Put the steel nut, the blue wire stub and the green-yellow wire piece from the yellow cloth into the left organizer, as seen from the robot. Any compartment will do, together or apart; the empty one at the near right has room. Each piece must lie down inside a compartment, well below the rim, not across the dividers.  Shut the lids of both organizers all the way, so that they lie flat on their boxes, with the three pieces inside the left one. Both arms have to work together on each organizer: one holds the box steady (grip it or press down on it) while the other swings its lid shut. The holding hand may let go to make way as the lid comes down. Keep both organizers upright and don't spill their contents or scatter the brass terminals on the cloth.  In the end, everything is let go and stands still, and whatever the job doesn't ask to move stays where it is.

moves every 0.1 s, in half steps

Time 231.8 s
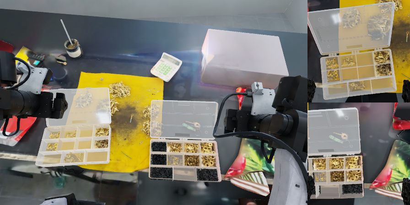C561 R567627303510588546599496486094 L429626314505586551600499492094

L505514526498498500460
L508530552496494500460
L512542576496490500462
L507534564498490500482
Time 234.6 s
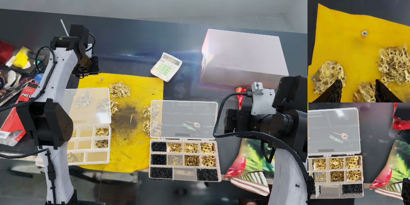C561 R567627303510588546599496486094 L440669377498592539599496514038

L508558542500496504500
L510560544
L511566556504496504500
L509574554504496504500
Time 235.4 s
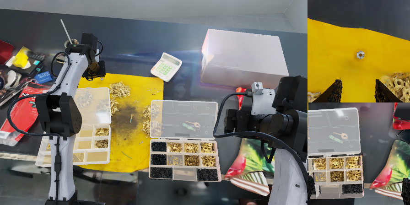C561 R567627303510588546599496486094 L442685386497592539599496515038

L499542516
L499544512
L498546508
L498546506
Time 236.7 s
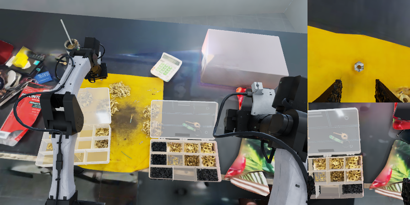C561 R567627303510588546599496486094 L442692389497592540599496516038

L496520500
L498514500
L498506500
hold
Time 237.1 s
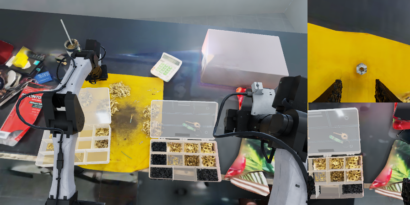C561 R567627303510588546599496486094 L441695389496592538598497517038

L500494502
L502494502
L502494502
L502494502
L502494502
L502494500
L502494500
L502494502
L504502506
L505510512
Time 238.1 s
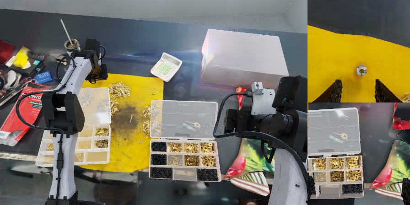C561 R567627303510588546599496486094 L441694390496592540598497517038

L507518512
L506528504
L504534496494502500500
L502532494494500500500
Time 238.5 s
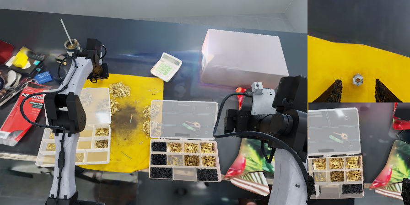C561 R567627303510588546599496486094 L442695392496591541598497517038

L502530496
L500536498
L500534498
L500528498
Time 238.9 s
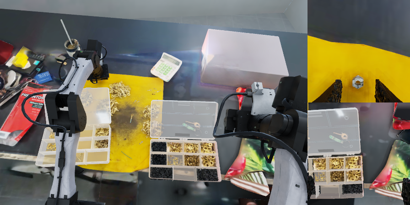C561 R567627303510588546599496486094 L442697392496592540598497517038

L500522498
L500518498
L502518498
L500518498
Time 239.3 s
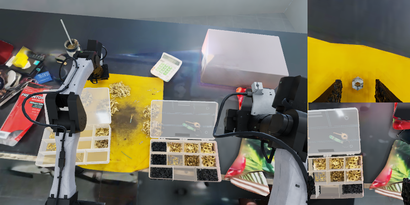C561 R567627303510588546599496486094 L442698392496591540598497517038

L500518496
L500516494
L500512494
L500506496
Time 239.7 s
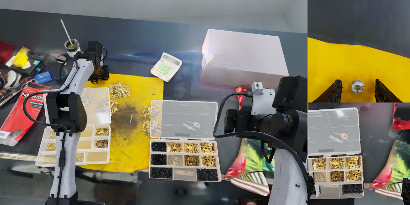C561 R567627303510588546599496486094 L442699392496592540598497517038

L500506496
L500506494
L500506494
L500506494
L500504494
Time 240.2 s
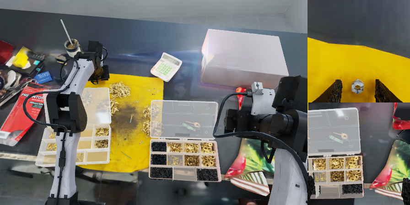C561 R567627303510588546599496486094 L442699392495591540598497517038

L500504494
L500504494
L500504494
L500504494
L500504494496502500462
L500504494496502500462
L502504494496502498484
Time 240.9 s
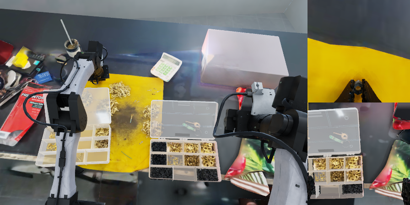C561 R567627303510588546599496486094 L442699393495591540598498518011

L504504494496502498490
L504504494496502498490
L502504494496502498490
L501478486
L503452482
L505428476
L505404470
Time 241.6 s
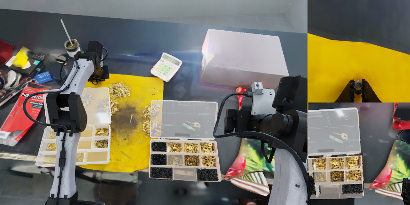C561 R567627303510588546599496486094 L441699391494592538598499518011

L505404478
L505406488506500498490
L506406502512500497490
L506406508516502497490
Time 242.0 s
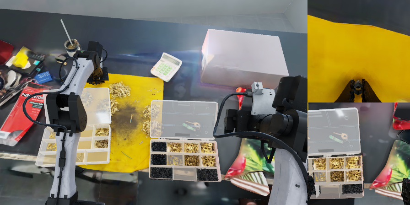C561 R567627303510588546599496486094 L441699387494595532598500518011

L507406512518502497490
L509406514518502497490
L507412514518500497490
L507432512514500497490
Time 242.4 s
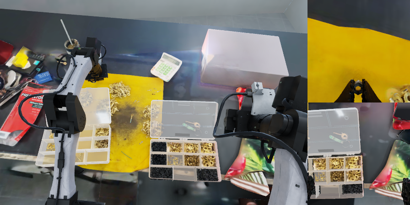C561 R567627303510588546599496486094 L442691388495593536598499517011

L504456510510500500490
L502482506
hold
L498506500
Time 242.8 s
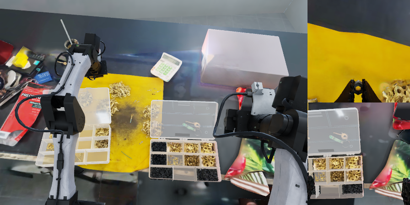C561 R567627303510588546599496486094 L442687388495592539599498517011

L498506502
L498506502
L498504502
L498506500
L498506500
L498508500
L498508500
L498508500
L501464488502500500490
L503418476504500500490
L506380458508500498490
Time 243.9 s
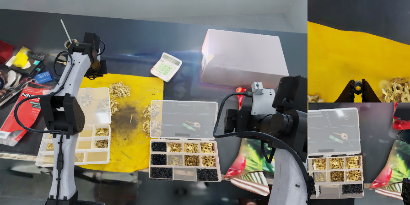C561 R567627303510588546599496486094 L442684387495592539598498517011

L507346444510500498490
L511360429510500498490
L512400417
L512450407494500500490
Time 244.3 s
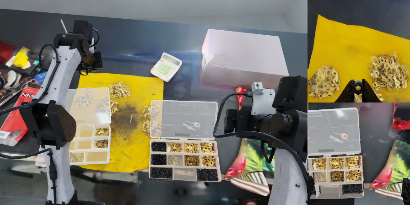C561 R567627303510588546599496486094 L444661377496589545598496517011

L514484411490500500490
L512498411490500500490
L512498409494500500490
L507490442
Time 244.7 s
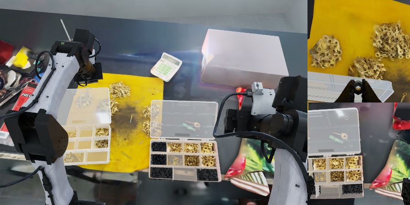C561 R567627303510588546599496486094 L446661361496593536599497517011

L508482450506500500490
L510486447506498500490
L511498425500498500490
L508496448
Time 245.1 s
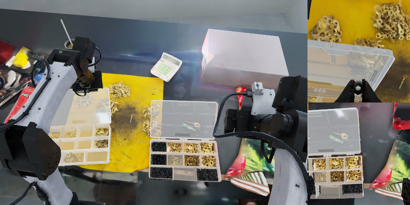C561 R567627303510588546599496486094 L448660350497594534599497516011

L506492450504498500490
L505496442502498500490
L508502422498498500490
L507498444
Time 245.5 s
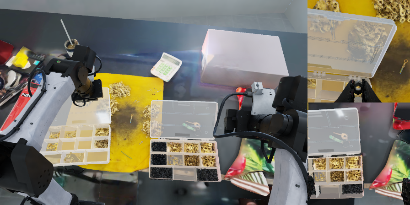C561 R567627303510588546599496486094 L450659340498594533599496517011

L507496442500500500490
L505502432496498502490
L508508412494498502490
L505506432
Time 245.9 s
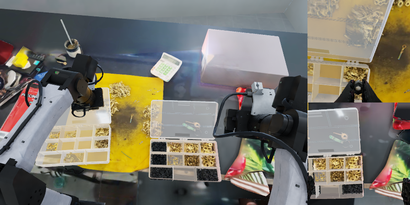C561 R567627303510588546599496486094 L452658330499594533599495516011

L501506428494498502490
L498510422490498504490
L502514404488498505490
L498510424490498504490
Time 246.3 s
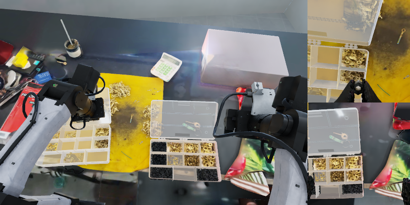C561 R567627303510588546599496486094 L454657320500595532599495515011

L494514420490496504490
L494522416488496505490
L497530400486498505490
L494522424490498506490
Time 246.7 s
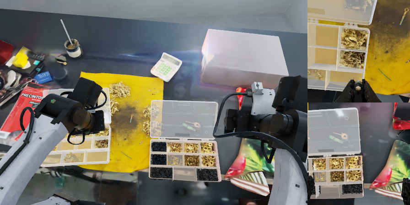C561 R567627303510588546599496486094 L456658308501595530599494515011

L493540434490496506490
L493562440490496506490
L493584436490496506490
L490586450496496504490
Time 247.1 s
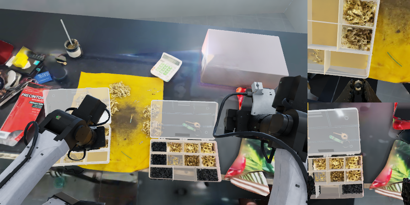C561 R567627303510588546599496486094 L456667296499598522599497516011

L489582469504496502490
L489578480506496502490
L467566488506498502490
L448554494506498502490
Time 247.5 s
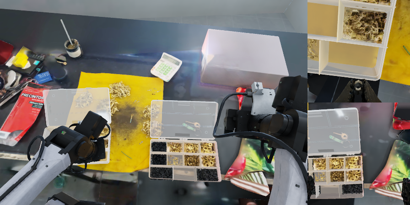C561 R567627303510588546599496486094 L453678291498598520598498518011

L454534502506500500490
L470542505504504502490
L490552508504508500490
L492562504502508500490
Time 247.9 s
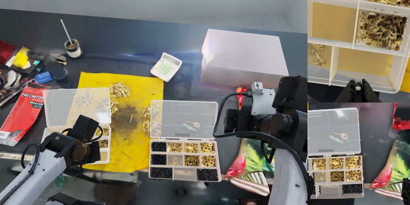C561 R567627303510588546599496486094 L448684291498597523598498519011

L494558506
L496550510
L496544508
L496540504
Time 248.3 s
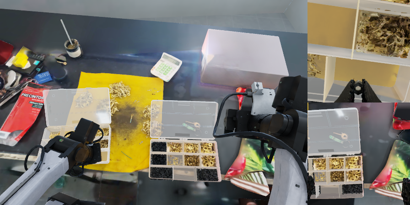C561 R567627303510588546599496486094 L448689292499597524598497518011

L494538502
L494538500
L494538498
L494536498
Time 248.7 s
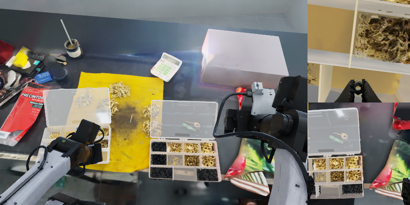C561 R567627303510588546599496486094 L448692292499597525598497518011

L494530496
L494526496
L492522494
L492522492494502502490
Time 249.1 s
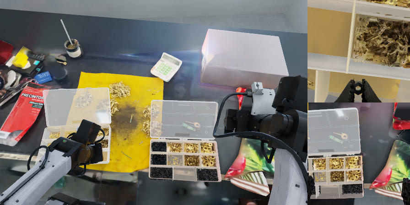C561 R567627303510588546599496486094 L449693293499597526598496518011

L492522490494502502490
L492522490494502502490
L494516492
L496508496
